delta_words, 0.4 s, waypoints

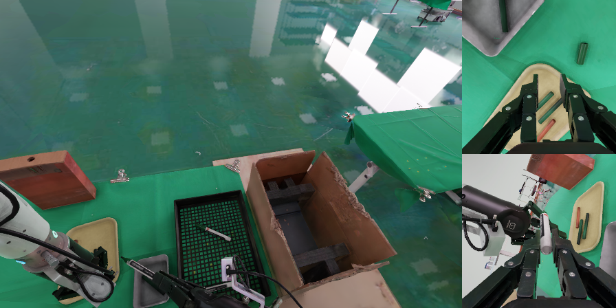R -126 572 96, -91 8 41, 23 92 31, 13. L -301 658 99, 2 100 -5, -51 -3 -86, 26. Camera 778, 6 75 65, 100 -7 0

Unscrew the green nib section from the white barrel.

R right 0 close 13 L right 34 up 60 away 51 tipaway 1 ccw 6 tipright 3 open 1
